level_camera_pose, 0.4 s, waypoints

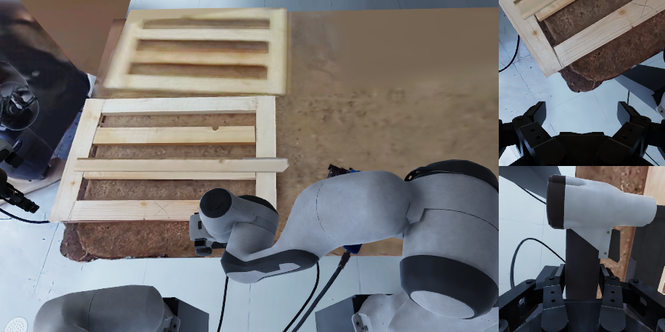R -81 961 257, 1 100 1, -9 -1 100, 38. L -598 752 309, 0 100 0, 87 0 -49, 85. Camera 1069, -2 88 47, 100 2 0
R480740314501600501491499600038 L350688327500600500587500451085

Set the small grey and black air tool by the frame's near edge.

R477757314500600500490500599000 L351688327500600500587500452085
